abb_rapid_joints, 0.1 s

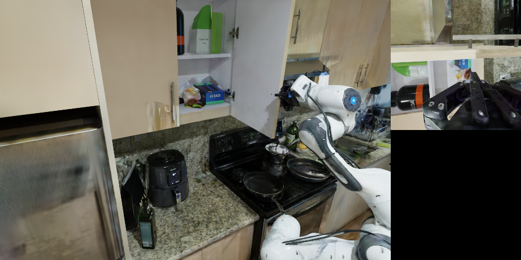R joints 27 -73 -12 -116 -41 122 -74, 259 -146 819, 97 -18 -17, -17 4 -98, 0. Camera -436 609 1047, 83 -41 -38, -45 -89 0
MoveAbsJ [26.6,-73.2,-12.3,-116.5,-40.7,122.3,-74.0], vmax, fine, tool0;
g_MoveTo 0.0;

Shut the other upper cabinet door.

MoveAbsJ [25.9,-76.3,-14.5,-116.6,-42.0,120.7,-76.9], vmax, fine, tool0;
g_MoveTo 0.4;
